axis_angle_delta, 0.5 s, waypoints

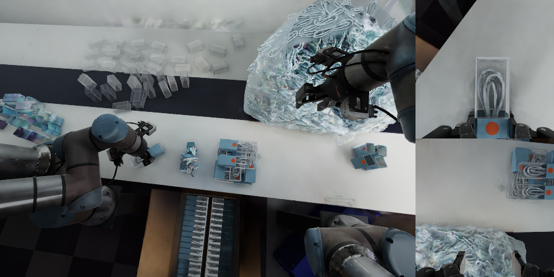R 375 -251 256, 11 14 -98, -1 99 14, 62. L 223 301 19, 0 0 -100, 81 58 0, 42. Camera 84 -8 754, 30 9 -95, 12 -99 -6

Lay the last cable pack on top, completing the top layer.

right position: 0.0 0.0 0.0; gripper: 6.3
left position: 0.2 -1.0 10.8; rotation: 0.01 0.00 -1.00 0.8; gripper: 2.9
